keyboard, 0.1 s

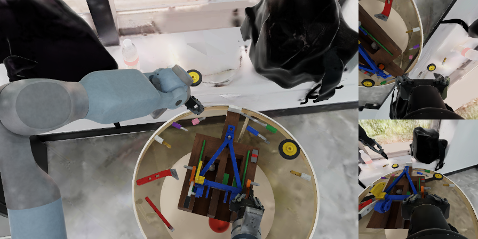R 204 1069 247, 19 66 73, 97 0 -25, 9. L 37 1031 530, 23 90 38, -65 -15 74, 94. Camera 1232, 0 92 40, 100 0 0

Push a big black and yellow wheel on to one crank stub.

R> x9 L> f5 w12 i1 q2 l1
